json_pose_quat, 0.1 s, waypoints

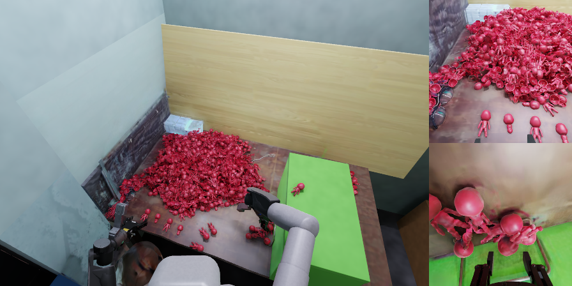R 456 -366 63, -10 -45 -89, 84 -52 17, 43. L 463 320 177, 77 -22 -60, -27 -96 1, 70. Camera -57 -41 1235, 70 -3 -71, -5 -100 0
{"right": {"position": [0.456, -0.366, 0.063], "rotation": [0.178, 0.858, 0.456, -0.153], "gripper": 0.043}, "left": {"position": [0.463, 0.320, 0.177], "rotation": [0.064, 0.887, -0.123, 0.440], "gripper": 0.070}}

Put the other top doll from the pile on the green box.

{"right": {"position": [0.456, -0.370, 0.056], "rotation": [0.179, 0.859, 0.455, -0.153]}}
